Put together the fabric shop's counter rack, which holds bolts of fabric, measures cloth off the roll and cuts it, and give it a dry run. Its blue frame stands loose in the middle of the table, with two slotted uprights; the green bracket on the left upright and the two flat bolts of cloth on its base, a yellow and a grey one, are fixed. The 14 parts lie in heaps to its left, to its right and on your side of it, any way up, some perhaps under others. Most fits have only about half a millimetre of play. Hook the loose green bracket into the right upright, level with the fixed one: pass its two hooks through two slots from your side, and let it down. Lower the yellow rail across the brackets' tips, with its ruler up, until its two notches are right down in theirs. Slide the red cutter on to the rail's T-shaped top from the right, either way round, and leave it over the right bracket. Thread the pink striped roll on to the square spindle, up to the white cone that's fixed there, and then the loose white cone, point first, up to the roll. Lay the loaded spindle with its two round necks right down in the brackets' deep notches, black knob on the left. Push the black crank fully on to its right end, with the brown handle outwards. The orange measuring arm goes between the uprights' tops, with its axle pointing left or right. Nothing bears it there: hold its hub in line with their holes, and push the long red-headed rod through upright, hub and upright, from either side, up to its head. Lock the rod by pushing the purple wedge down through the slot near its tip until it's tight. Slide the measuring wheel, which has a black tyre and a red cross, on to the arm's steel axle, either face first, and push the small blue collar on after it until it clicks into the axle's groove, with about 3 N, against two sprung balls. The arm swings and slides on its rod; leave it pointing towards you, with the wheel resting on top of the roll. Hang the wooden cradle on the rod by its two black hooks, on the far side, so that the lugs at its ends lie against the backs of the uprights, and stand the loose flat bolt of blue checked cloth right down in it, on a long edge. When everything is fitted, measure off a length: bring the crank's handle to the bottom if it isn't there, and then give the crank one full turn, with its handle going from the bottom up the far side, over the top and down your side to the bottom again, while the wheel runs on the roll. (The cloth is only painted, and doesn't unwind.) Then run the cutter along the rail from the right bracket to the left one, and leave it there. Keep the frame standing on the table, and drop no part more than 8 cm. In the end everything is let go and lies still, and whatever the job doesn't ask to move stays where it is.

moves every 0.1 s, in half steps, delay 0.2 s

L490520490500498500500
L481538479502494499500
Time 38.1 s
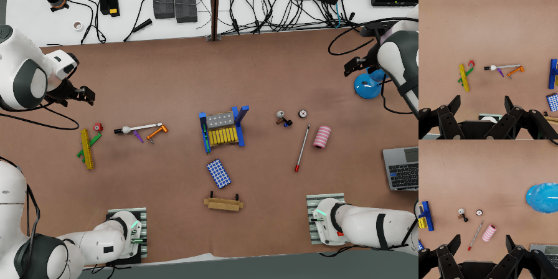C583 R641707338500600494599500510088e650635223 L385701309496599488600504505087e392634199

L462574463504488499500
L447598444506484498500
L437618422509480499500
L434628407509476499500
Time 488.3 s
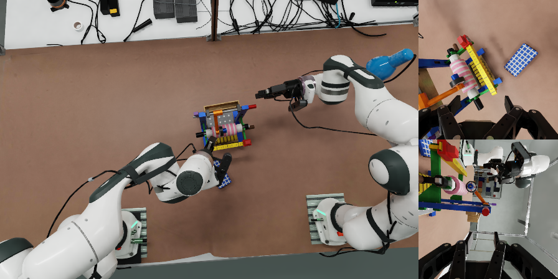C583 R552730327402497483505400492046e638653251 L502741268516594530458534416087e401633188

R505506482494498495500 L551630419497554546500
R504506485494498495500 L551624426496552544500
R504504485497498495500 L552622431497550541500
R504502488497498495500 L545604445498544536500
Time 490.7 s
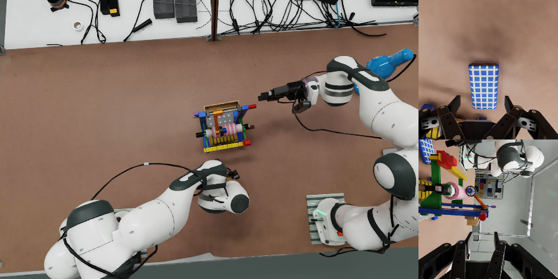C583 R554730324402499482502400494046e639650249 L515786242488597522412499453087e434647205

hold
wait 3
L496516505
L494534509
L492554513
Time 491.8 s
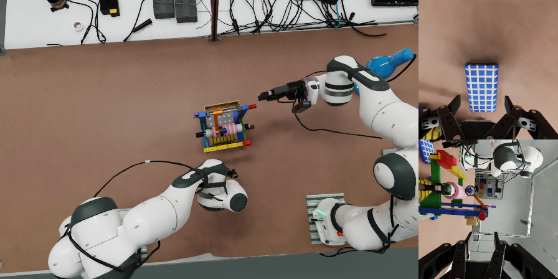C583 R554729325402499482502400494046e639650249 L513792243486597522412498453087e436649207

L505538514
L506526513
L505520511
L506514508
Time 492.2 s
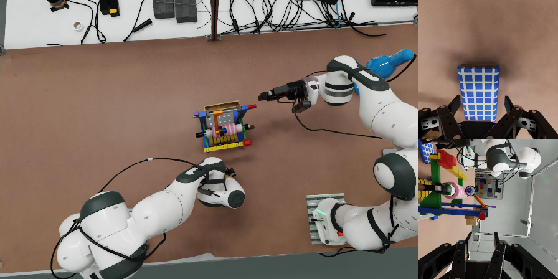C583 R554729325402499482502400494046e639650249 L512799244486597522412498453087e439653210

L505510507
L506508505
L506506505
L506506505
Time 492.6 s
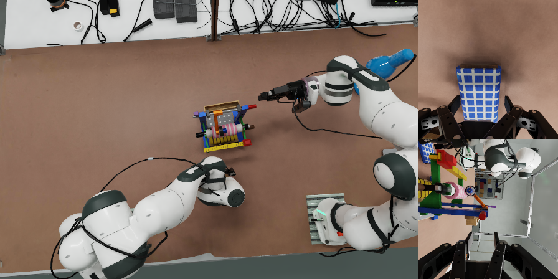C583 R554729325402499482502400494046e639650249 L512801245486597522412498453087e440654210

L505506507
L503506505
L501504502
hold
hold
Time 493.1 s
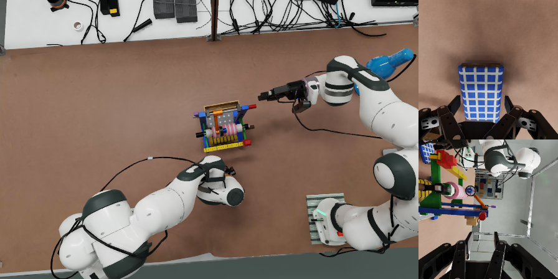C583 R554729325402499482502400494046e639650249 L512801246487597522412499452087e440654211

hold
hold
hold
hold
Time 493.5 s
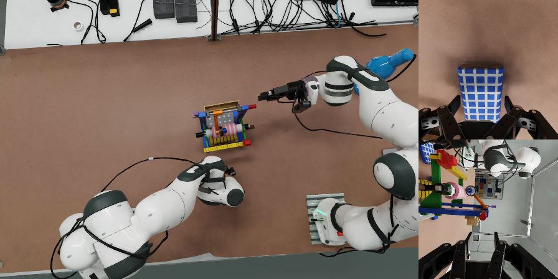C583 R554730325402499482502400494046e639650249 L512802245488597522412499453087e441654210

hold
hold
hold
hold
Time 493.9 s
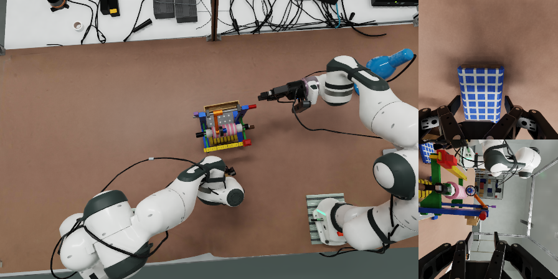C583 R554729325402499482502400494046e639650249 L512802246488597522412499453087e441654210

R500500500500500500495 L500498500500498500460
R500500500500500500494 L500498500500498500460
R500500500500500500495 L500498500500498500460
L497498499500500500460
L497498499500500500460
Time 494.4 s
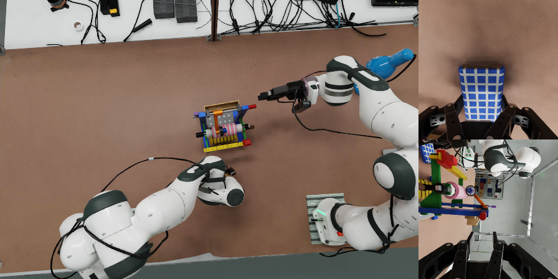C583 R554729325402499482502400494040e639650249 L513802246488597522412499453074e441654210

L497498499500500500460
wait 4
R503494483503490498500 L497482499
R509488467508482494500 L497466499
R514482435518464490500 L496438498501504502490
R518474413524450486500 L495414496501506504490
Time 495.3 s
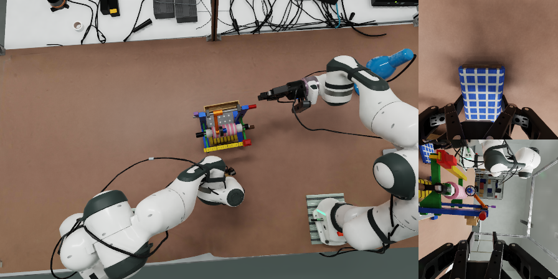C583 R554729324402499481502400494040e639650249 L513801246488597522412500453074e440654210

R515466383532434480500 L495398486504530517490
R511462364540424477500 L496394476506552527490
R494462349546416476500 L497396468509572535490
R479466345549414476500 L502400467513582540490
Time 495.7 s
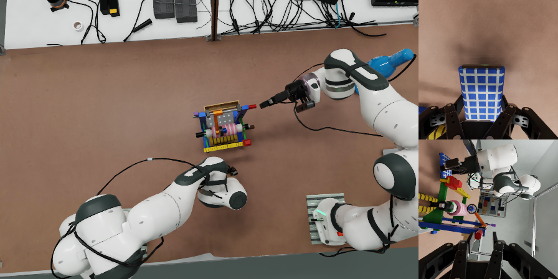C583 R555727312410508457498401485040e638649248 L513791247486595526409498459074e437650207

R457474345550412478500 L505404472517590542490
R441484347549410479500 L505406475518592544490
R424494353547410480500 L507406478519592545490
R412502361544412479500 L504404478519592545490
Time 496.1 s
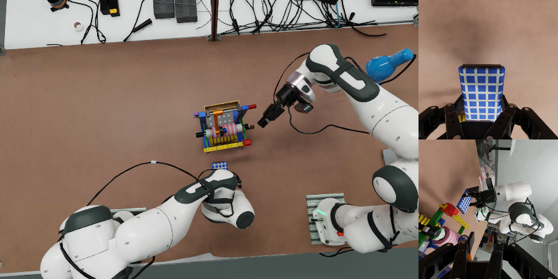C583 R550722290439531427497407463040e634647242 L514777243481590539402482496074e432645201

R406508377541418482500 L503404479519592545490
R403514394537422480500 L500402478519592545490
R415518425529436482500 L497404478519590545490
R425520447523448484500 L495406479521588544490
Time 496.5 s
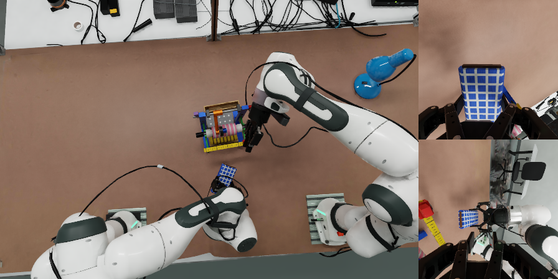C583 R535721266478553418509418444040e623647237 L517763240485582555415460536074e427641195

R448522470517464489500 L494416480520578540490
R466524482512474489500 L492428481517568535490
R488524486507484493500 L493444486512554528490
R503524486504490495500 L497458488510544522490
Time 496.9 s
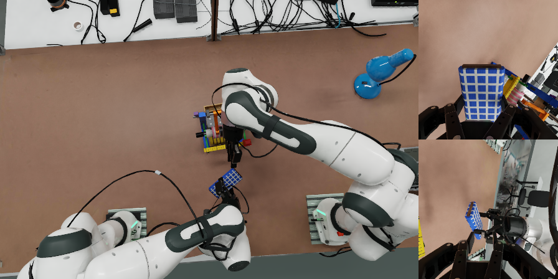C583 R522724254502564423519424438040e612653237 L518751237494574567445442560074e420637189

R512516492502494496500 L497474492506530515490
R513508498 L500486493504520509490
R516504501 L501494494502514506490
R516504501 L502496496501510504490
